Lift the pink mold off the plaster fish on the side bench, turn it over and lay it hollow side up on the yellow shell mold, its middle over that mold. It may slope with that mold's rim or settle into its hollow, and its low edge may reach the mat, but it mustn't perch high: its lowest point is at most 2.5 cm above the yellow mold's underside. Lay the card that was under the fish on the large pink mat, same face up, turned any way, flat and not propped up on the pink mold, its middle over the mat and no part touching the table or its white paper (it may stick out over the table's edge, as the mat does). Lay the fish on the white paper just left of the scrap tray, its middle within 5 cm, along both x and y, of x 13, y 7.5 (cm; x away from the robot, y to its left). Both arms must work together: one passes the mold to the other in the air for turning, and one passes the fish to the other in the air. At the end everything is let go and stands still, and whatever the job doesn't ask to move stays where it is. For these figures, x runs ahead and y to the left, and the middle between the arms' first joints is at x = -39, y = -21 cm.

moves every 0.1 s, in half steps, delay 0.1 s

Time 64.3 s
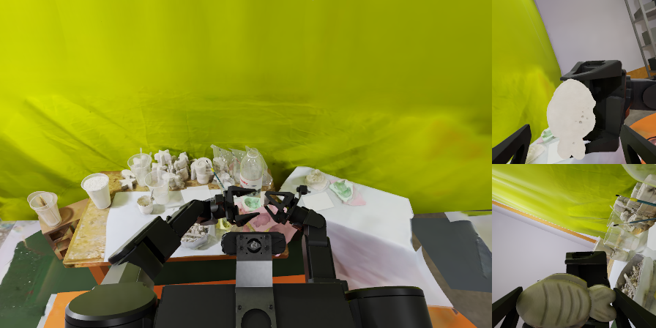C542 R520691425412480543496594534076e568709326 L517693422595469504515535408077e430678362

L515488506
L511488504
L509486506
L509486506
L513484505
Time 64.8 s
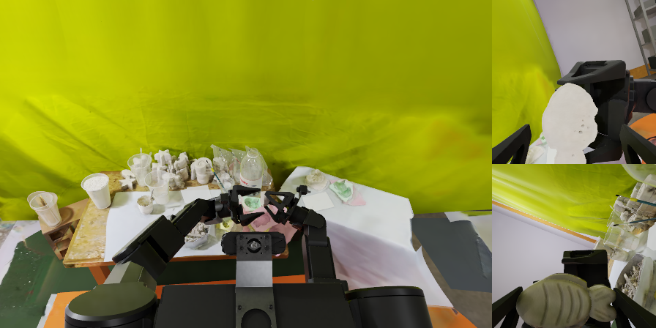C542 R520692425412480543496594534076e568709326 L520692422595470504515536408077e432678362

L511486504
L507486505
L500490504
L496490505
L496490505501498496460
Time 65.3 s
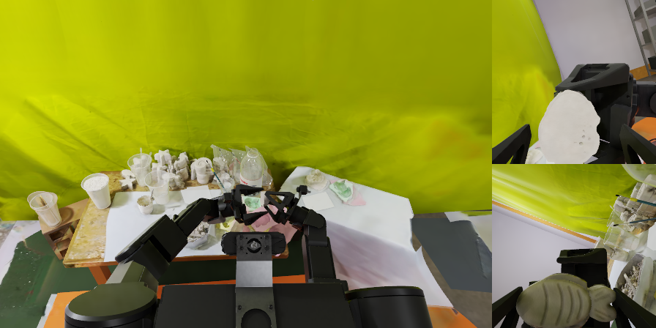C542 R520691425412480543496594534076e568709326 L522692422595469504515536408077e434678363

L496490505501500496460
L497490503501500496470
L500494500499500497490
L500496500501500498491
L498496499501500498491
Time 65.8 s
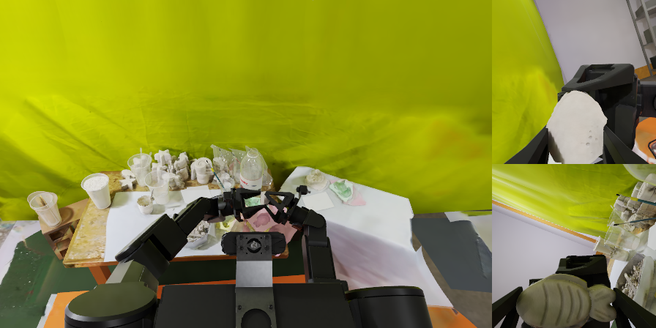C542 R520691424412480543495594534076e568709326 L522691423595469504516536408042e434678363

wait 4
R502502501500500500524
R500500500500500500524
R500502500498498499518
L503504499
L503504497
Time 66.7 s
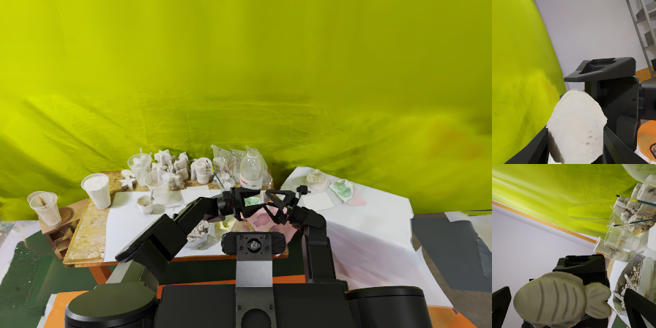C542 R520691425412480543495594534098e568709326 L521690423594467504517536408042e434678363

L501504498
hold
R514502501
R528502505
R553506512498504499500 L483508500495498507490
R574506520497506497500 L464514499490494515490
R571512526490512492493 L435516502488488521490
